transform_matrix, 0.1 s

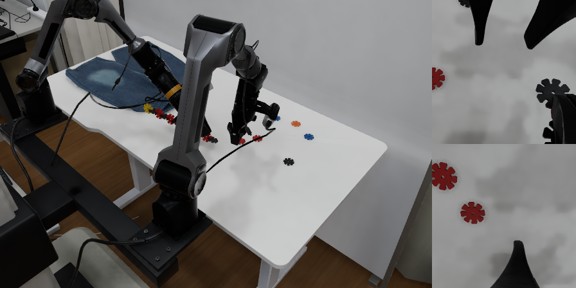R 326 -195 96, -4 14 -99, -91 -40 -2, 50. L 262 -124 109, 6 -79 -61, -92 -28 27, 1. Camera -344 -717 794, 56 51 -66, 67 -74 0
right matrix: 0.402 -0.915 -0.037 0.326 -0.905 -0.403 0.137 -0.195 -0.141 -0.022 -0.990 0.096; gripper: 0.050
left matrix: 0.386 -0.921 0.055 0.262 -0.551 -0.278 -0.787 -0.124 0.740 0.273 -0.615 0.109; gripper: 0.001

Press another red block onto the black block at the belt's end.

right matrix: 0.683 -0.731 -0.019 0.383 -0.730 -0.683 0.028 -0.162 -0.033 -0.005 -0.999 0.066
left matrix: 0.583 -0.811 0.055 0.274 -0.444 -0.374 -0.814 -0.113 0.681 0.450 -0.578 0.108; gripper: 0.000
